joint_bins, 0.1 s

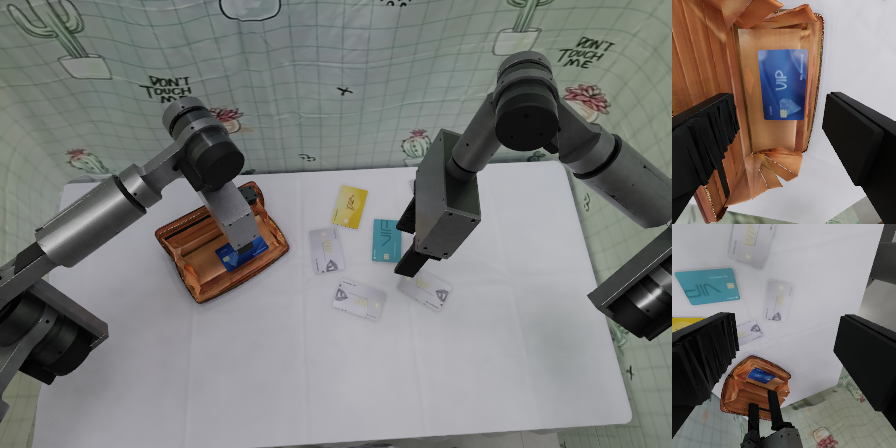R joints -23 80 -120 85 66 -106 -8, 420 -103 192, -23 28 -93, -94 16 29, 69. L joints 3 84 -43 -51 -59 101 1, 496 172 100, -5 2 -100, -85 -53 3, 62. Camera 190 14 832, 39 -2 -92, -5 -100 0

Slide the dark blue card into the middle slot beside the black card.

128 128 128 128 128 128 128 246 129 128 128 127 129 127 127 220
